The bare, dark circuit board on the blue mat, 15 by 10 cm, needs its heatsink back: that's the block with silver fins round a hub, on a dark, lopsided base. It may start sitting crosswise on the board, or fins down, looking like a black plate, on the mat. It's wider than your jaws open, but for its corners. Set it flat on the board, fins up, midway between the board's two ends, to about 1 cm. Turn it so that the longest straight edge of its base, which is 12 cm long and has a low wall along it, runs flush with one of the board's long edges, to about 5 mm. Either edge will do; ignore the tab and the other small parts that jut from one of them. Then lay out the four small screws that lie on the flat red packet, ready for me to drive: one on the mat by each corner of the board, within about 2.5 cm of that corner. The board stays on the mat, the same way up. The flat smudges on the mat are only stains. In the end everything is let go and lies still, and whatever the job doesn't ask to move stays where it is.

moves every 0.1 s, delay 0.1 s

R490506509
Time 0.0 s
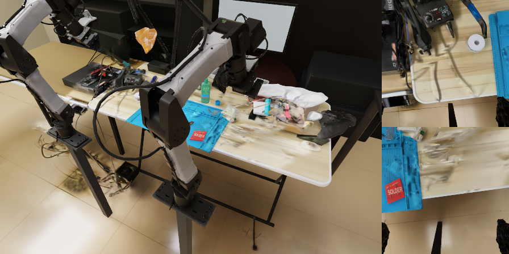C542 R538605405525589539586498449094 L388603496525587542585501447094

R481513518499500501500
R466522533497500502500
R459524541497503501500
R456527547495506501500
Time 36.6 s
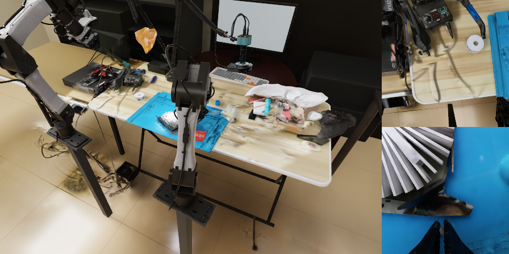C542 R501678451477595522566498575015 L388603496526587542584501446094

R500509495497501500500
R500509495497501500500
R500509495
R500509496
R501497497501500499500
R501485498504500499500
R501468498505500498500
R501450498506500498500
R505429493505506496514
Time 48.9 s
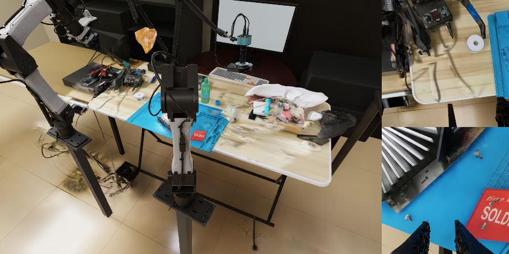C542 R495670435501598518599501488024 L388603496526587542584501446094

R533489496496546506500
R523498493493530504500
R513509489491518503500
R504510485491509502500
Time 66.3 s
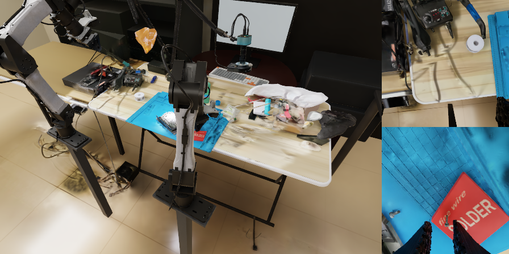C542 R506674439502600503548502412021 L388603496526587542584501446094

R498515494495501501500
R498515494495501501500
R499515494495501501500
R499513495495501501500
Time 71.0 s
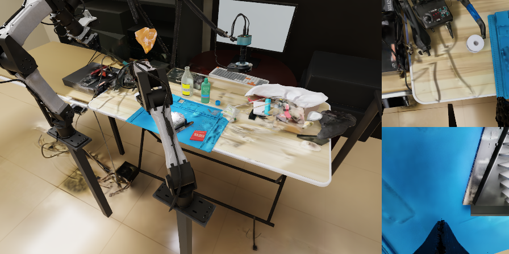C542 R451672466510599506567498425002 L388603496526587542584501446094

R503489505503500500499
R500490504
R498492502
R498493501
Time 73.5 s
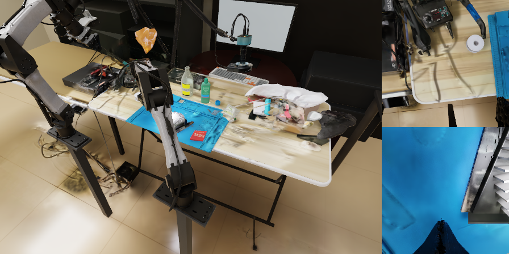C542 R452673467512599507567497426002 L388603496526587542584501446094

R501530493494500497499
R501529493494500497499
R501529493494500497514
R501529493494500497511
R501529493494500497508
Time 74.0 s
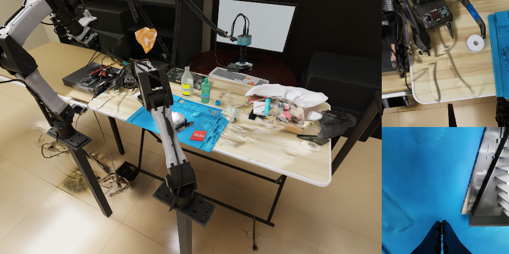C542 R452673467512599506567497426013 L388603496526587542584501446094

R501527493494500498500
R501519495496500498500
R500509497
R500500500500500500500
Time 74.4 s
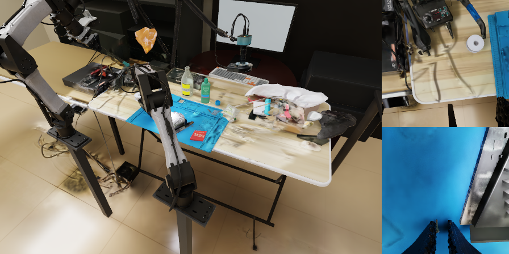C542 R453678466514599503567493426013 L388603496526587542584501446094

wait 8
R500492500501500501500
R500484500503500501500
R500465500504500502500
R500447500504500502500
R507424495506500500500
R513406491509500498500
R531412474510499493540
R544419464512499490540
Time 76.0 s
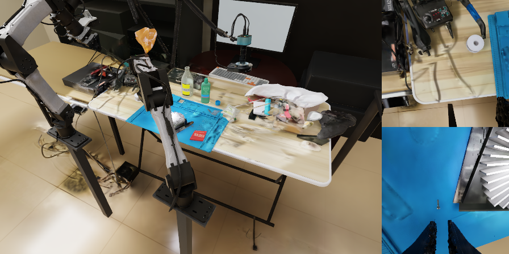C542 R454662464515599507567495426032 L388603496526587542584501446094

R548435462511499491540
R542448475513499493540
R533464490512499495532
R526474496510499496513
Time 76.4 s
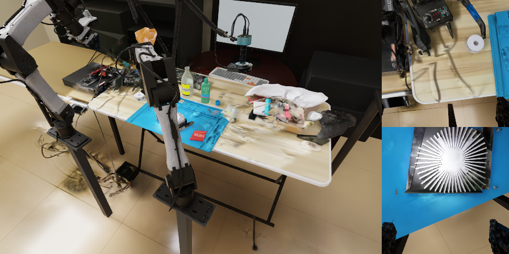C542 R467647451523597511566493425093 L388603496525587542584501446094

R516479502508498498500
R510480504508498499500
R507480505508498500500
R506480505508498500500
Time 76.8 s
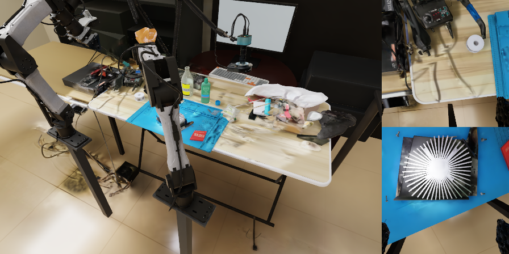C542 R469647450525596511566492426094 L388603496525587542584501446094

R506480504507499501500
R506480504507499501500
R506482504507499501500
R504488503505499500500
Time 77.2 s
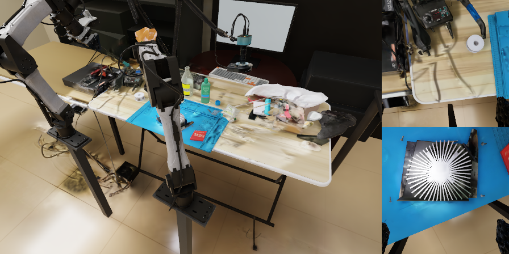C542 R471643450524596516567496426094 L388603496525587542584501446094

R501497502
R499503501
R499504500
R499504500
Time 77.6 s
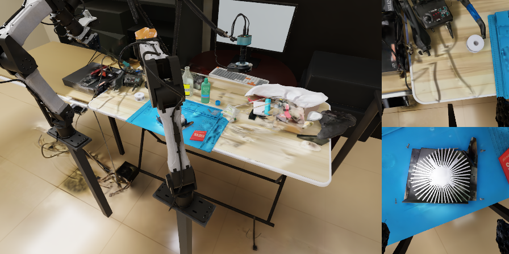C542 R471641451524595519567497426094 L388603496525587542584501446094

R499503500
R499503500
R499503500
R499503500
R499503500
R500503500
R500503500
R500503500
R499503500
R500502500
R500502500
R500502500
R500502501
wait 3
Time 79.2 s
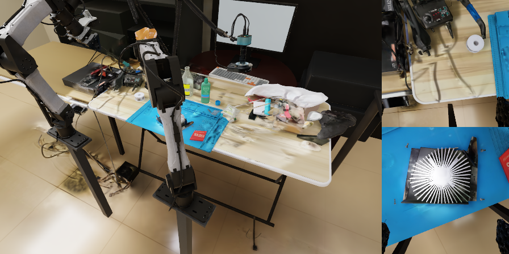C542 R471642451524595518567497426094 L388603496525587542584501446094

hold
hold
hold
hold
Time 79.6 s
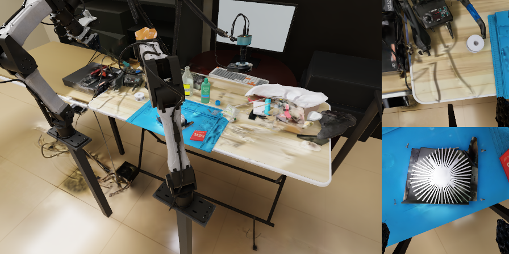C542 R471642451524595518567497426094 L388603496525587542584501446094

done
